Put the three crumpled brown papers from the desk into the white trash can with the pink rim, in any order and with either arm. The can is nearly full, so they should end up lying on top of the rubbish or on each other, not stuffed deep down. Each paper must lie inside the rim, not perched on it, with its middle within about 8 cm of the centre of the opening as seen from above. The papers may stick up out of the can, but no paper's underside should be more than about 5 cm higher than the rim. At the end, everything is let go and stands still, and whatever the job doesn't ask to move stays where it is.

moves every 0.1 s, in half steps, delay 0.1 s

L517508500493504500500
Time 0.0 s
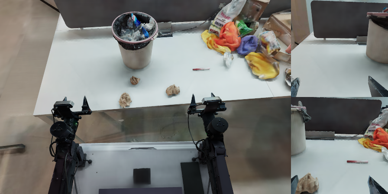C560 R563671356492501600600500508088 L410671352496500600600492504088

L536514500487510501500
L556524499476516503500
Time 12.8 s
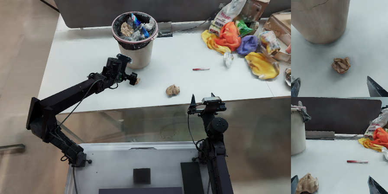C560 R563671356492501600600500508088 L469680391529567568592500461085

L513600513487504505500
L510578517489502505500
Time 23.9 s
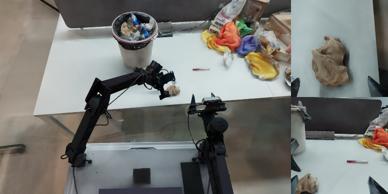C560 R563671356492501600600500508088 L529707383565575510518497402087

L539534514
L526520515
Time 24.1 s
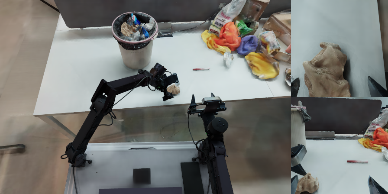C560 R563671356492501600600500508088 L533711383565575510518497402087

L520514513
L513506513503496499494
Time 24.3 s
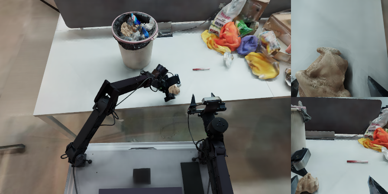C560 R563671356492501600600500508088 L536714384565575510518497402087

L509502511503496499494
L503498509503496499488
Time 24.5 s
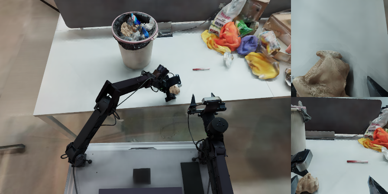C560 R563671356492501600600500508088 L537715384565575510519497402083

L502498508502496501488
L503498507502498501488
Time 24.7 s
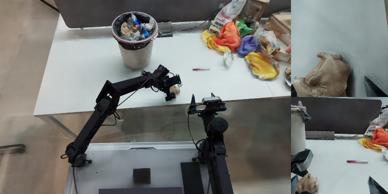C560 R563671356492501600600500508088 L537715384565575510519497402075

L501498506502498501488
L499498504502498501488
